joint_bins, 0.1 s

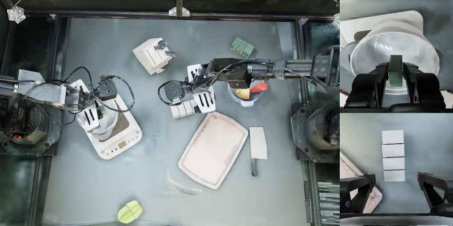R joints -15 14 16 8 49 -35, 83 -53 66, -6 19 -98, 96 28 0, 63. L joints 3 -25 59 9 40 -28, 33 242 84, 10 -28 -96, 91 42 -2, 19. Camera -262 26 1064, 29 0 -96, 2 -100 1

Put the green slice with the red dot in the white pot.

128 128 128 128 128 128 255 127 130 129 130 125 125 22
